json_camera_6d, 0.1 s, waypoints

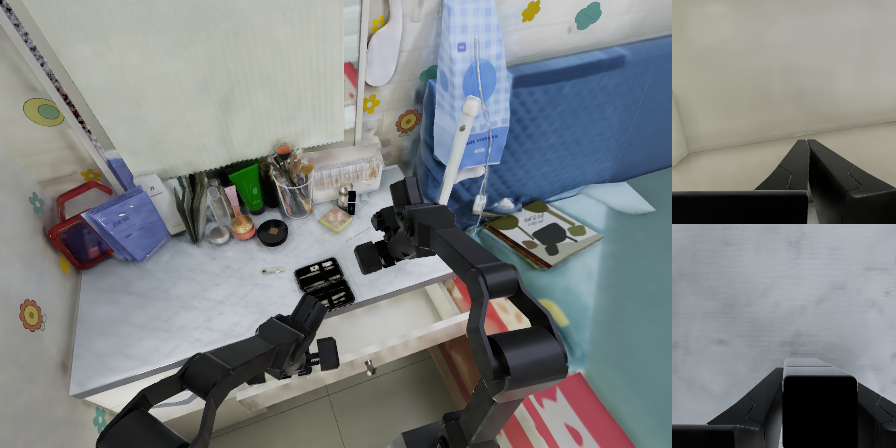R 124 73 806, -14 30 94, 93 -28 22, 17. L -90 312 773, -2 49 87, 98 -15 10, 0. Camera 747, 0 -62 -79
{"right": {"position": [0.124, 0.073, 0.806], "rotation": [-0.333, -0.911, 0.245, 0.933, -0.281, 0.224], "gripper": 0.017}, "left": {"position": [-0.090, 0.312, 0.773], "rotation": [-0.180, -0.859, 0.479, 0.983, -0.148, 0.105], "gripper": 0.000}}

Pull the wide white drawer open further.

{"right": {"position": [0.126, 0.088, 0.793], "rotation": [-0.337, -0.911, 0.237, 0.931, -0.285, 0.228], "gripper": 0.000}, "left": {"position": [-0.084, 0.331, 0.761], "rotation": [-0.186, -0.869, 0.459, 0.982, -0.151, 0.112], "gripper": 0.000}}
